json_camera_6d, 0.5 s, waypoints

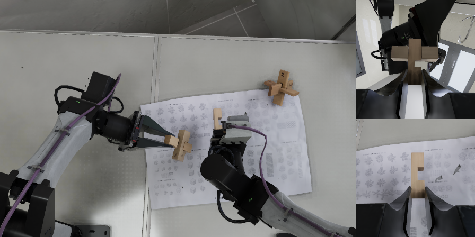R 103 35 971, -9 -77 63, 99 -3 11, 19. L -24 50 866, 91 31 27, 25 -94 24, 19. Camera 1028, 0 -17 -99
{"right": {"position": [0.103, 0.035, 0.971], "rotation": [0.067, -0.634, -0.770, 0.994, -0.028, 0.109], "gripper": 0.019}, "left": {"position": [-0.024, 0.050, 0.866], "rotation": [-0.326, 0.157, 0.932, 0.250, -0.937, 0.245], "gripper": 0.019}}

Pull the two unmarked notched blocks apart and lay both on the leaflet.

{"right": {"position": [0.111, 0.030, 0.982], "rotation": [0.096, -0.525, -0.846, 0.995, 0.082, 0.062], "gripper": 0.000}, "left": {"position": [-0.025, 0.045, 0.865], "rotation": [-0.321, 0.137, 0.937, 0.244, -0.944, 0.221], "gripper": 0.000}}
